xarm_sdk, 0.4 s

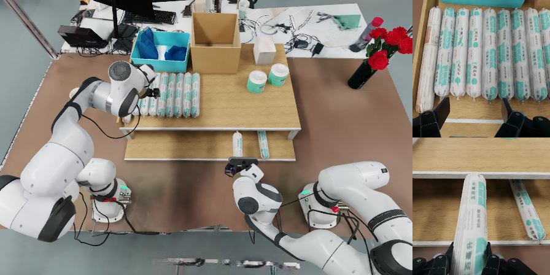R 126 -114 167, 72 -1 -69, -1 -100 1, 41. L 369 319 357, 40 1 -91, 2 -100 -1, 71. Camera -279 26 1223, 45 2 -89, 2 -100 -1
right.set_servo_cartesian([125.9, -113.8, 166.5, 179.3, -46.1, 0.0])
right.set_gripper_position(393)
left.set_servo_cartesian([368.8, 319.3, 357.3, -179.6, -23.9, 1.2])
left.set_gripper_position(684)

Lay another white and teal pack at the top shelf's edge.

right.set_servo_cartesian([138.1, -71.3, 228.7, 179.6, -46.0, 0.6])
right.set_gripper_position(11)
left.set_gripper_position(676)
